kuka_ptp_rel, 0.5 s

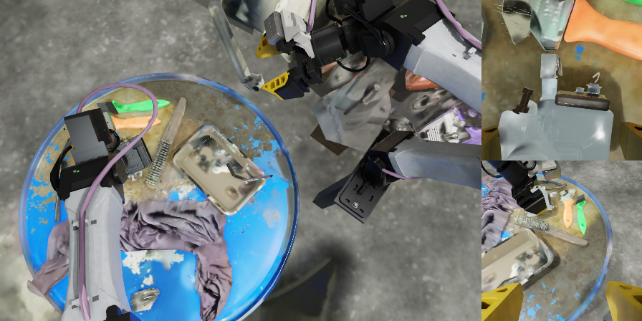R joints -16 64 48 -36 -49 -43, 293 -265 204, 60 62 -51, 71 -70 -1, 60. L joints -34 135 108 -39 -3 -5, 460 6 30, 37 -19 -91, -47 -88 -1, 76. Camera 164 10 742, 12 -22 -97, -79 -61 4

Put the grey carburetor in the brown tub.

L: PTP_REL {A1 0.05, A2 0.13, A3 0.30, A4 -0.32, A5 0.04, A6 0.11}
L: GRIP(72.4)
